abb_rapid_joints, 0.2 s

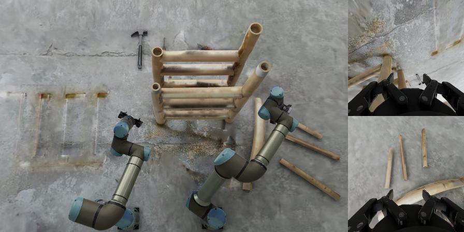R joints 53 -54 58 -97 -110 -96, 623 -695 236, -19 -29 -94, -86 51 2, 88. L joints 72 -92 109 -141 -86 11, 606 238 309, 54 -8 -84, 41 89 17, 88. Camera 2 3 2158, 31 -1 -95, 0 -100 1
T_ROB_R: MoveAbsJ [53.0,-53.6,58.0,-96.6,-110.5,-95.9], vmax, fine, tool0;
T_ROB_R: g_MoveTo 87.6;
T_ROB_L: MoveAbsJ [71.8,-91.9,109.4,-140.6,-85.5,11.4], vmax, fine, tool0;
T_ROB_L: g_MoveTo 87.6;

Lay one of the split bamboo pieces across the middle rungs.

T_ROB_R: MoveAbsJ [54.6,-41.6,45.5,-95.6,-117.9,-93.1], vmax, fine, tool0;
T_ROB_L: MoveAbsJ [71.9,-91.7,109.5,-140.7,-85.7,11.5], vmax, fine, tool0;
T_ROB_L: g_MoveTo 87.5;
